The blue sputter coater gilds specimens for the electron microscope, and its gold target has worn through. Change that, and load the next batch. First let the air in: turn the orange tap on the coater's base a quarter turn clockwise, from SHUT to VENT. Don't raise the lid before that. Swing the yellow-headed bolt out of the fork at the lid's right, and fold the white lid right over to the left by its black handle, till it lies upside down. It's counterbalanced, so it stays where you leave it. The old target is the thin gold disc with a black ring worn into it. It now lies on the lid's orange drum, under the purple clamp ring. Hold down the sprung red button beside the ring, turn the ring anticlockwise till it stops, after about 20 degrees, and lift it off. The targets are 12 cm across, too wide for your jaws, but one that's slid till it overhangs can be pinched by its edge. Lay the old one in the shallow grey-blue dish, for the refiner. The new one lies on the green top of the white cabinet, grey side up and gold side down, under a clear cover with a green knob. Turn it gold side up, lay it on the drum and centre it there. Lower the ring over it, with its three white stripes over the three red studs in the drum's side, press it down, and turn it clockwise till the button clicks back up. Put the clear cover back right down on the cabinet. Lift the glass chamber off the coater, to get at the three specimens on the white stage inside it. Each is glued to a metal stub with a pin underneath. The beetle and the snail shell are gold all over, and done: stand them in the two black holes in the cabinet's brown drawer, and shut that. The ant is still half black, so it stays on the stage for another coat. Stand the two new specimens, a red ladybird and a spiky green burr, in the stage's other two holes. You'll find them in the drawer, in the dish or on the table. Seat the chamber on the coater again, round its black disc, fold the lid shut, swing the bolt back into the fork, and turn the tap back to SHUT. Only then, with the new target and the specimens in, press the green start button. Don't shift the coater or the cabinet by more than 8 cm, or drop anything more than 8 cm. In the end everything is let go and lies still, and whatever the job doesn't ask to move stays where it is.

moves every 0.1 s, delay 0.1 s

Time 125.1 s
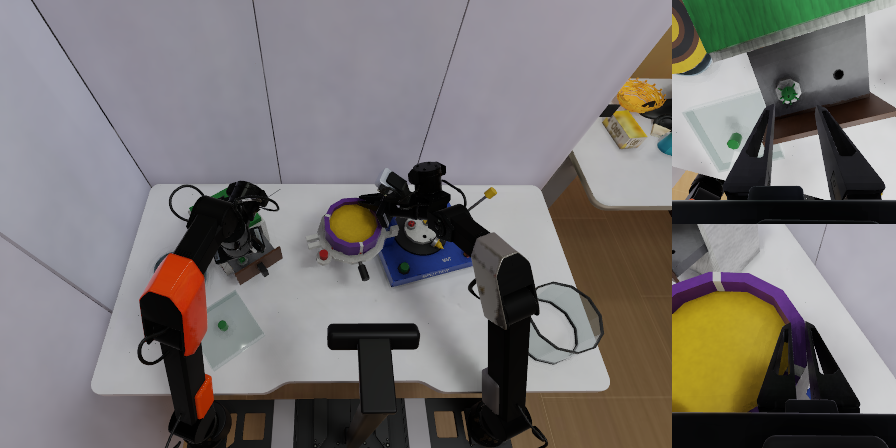C558 R518692389418541539541494591011 L450700354491597523593500537033

R501514500498500497490
R501514500497501497490
R501512500497501498490
R501511500497501498490
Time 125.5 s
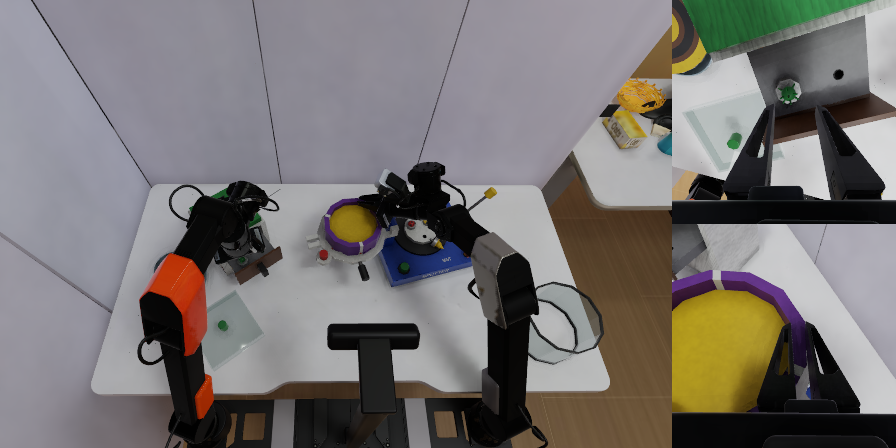C558 R518693389418542539540493591011 L450700354491597523593500537033

R501511500497501498490
R504510499498506499490
R507510498497511499490
R506511497497508499490
R506510497497509499490
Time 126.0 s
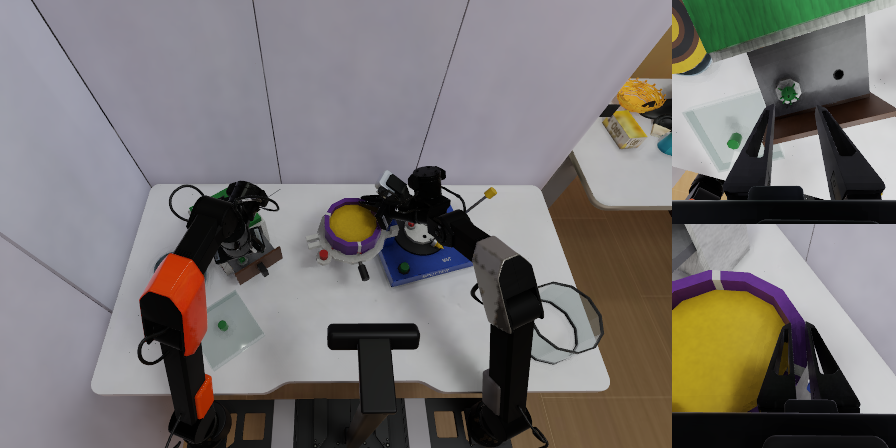C558 R520693389421541546547492588011 L450700354491597523593500537033

R507510496497512499490
R506511496497508498490
R506511496497509499490
R507510496496512499490
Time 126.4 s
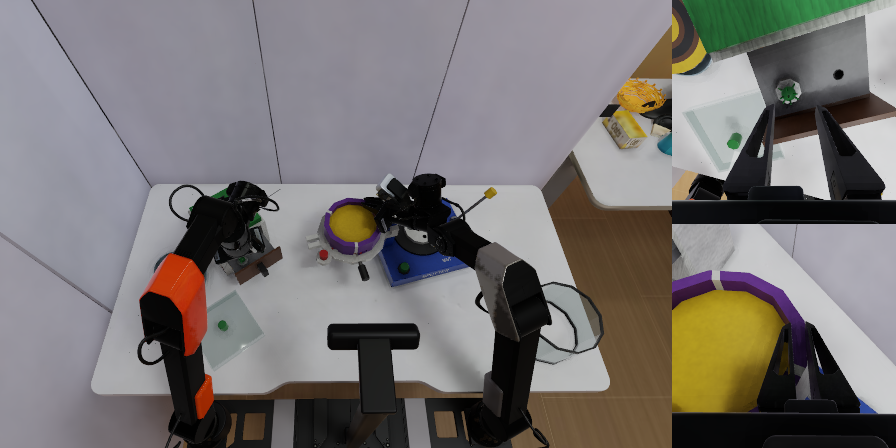C558 R521693388428541556558492581011 L450700354491597523593500537033

R508510495496514499490
R509510494497514499490
R506510495497508499490
R503510497497503499490
